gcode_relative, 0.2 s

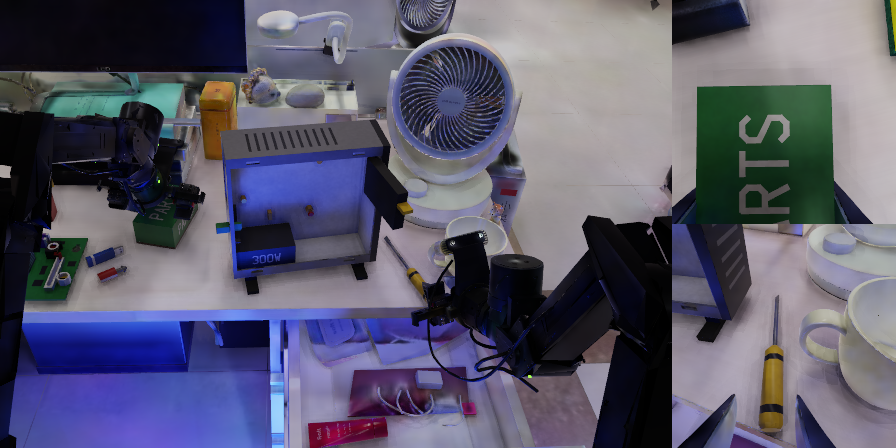R 422 -168 49, 79 44 -43, 49 -87 -1, 34. L 546 288 34, 47 -4 -88, -9 -100 0, 67. Camera -246 -40 699, 77 4 -64, 9 -99 5

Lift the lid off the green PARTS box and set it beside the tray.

T1 G91 G1 X0.0 Y0.0 Z0.0 A0.0 B0.0 C0.0 S34.3
T2 G91 G1 X-0.2 Y-1.0 Z0.1 A0.0 B0.0 C0.0 S27.1
